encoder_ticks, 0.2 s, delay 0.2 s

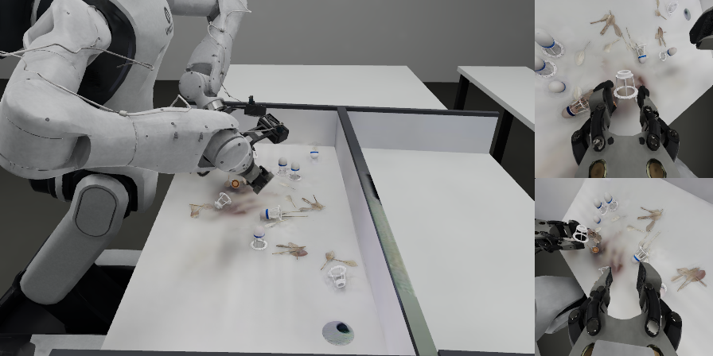R joints -40 -13 20 -119 -5 -8 31, 345 -154 140, 29 68 -67, 68 -64 -36, 43. L joints 5 -53 41 -127 -37 36 36, 298 20 101, 54 -53 -65, -36 -84 40, 40. Camera 383 -1096 653, -2 88 -48, 100 2 0
1590,1899,2276,689,1994,1959,2402,43,2102,1445,2512,605,1623,2452,2459,40

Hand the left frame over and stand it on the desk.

1595,1828,2285,722,2095,1937,2411,44,2144,1377,2530,668,1719,2436,2537,0
